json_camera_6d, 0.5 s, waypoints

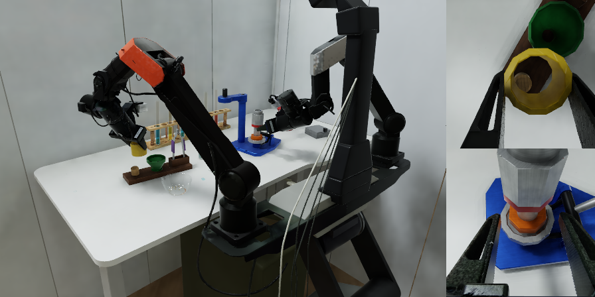R 150 -76 1223, -58 12 81, 77 -26 59, 49. L -262 -7 1026, 25 57 78, 90 16 -41, 46. Camera 501, 0 -92 -39
{"right": {"position": [0.150, -0.076, 1.223], "rotation": [-0.278, -0.959, -0.056, 0.765, -0.256, 0.590], "gripper": 0.049}, "left": {"position": [-0.262, -0.007, 1.026], "rotation": [0.358, -0.808, 0.468, 0.899, 0.163, -0.406], "gripper": 0.046}}

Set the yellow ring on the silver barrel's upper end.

{"right": {"position": [0.181, -0.103, 1.227], "rotation": [-0.413, -0.910, 0.024, 0.701, -0.301, 0.646], "gripper": 0.000}, "left": {"position": [-0.215, -0.068, 1.033], "rotation": [0.330, -0.803, 0.497, 0.915, 0.141, -0.378], "gripper": 0.034}}
